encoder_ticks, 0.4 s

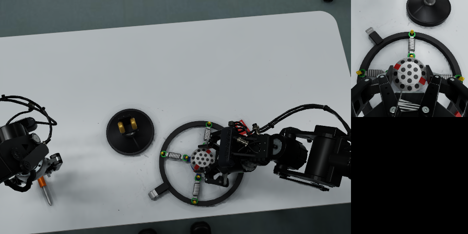R joints 66 -29 -19 85 -112 5 13, 331 -74 46, 16 62 -77, 96 -27 -1, 63. L joints -91 25 58 -74 2 -27 28, 341 345 41, -6 16 -98, 30 -94 -17, 44. Camera 159 14 1044, 28 -4 -96, -13 -99 0
2799,1718,1827,3020,776,2108,2193,63,1011,2332,2708,1207,2072,1740,2362,44

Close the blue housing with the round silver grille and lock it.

2733,1694,1872,3154,889,2155,1922,23,1011,2332,2708,1207,2072,1740,2362,43
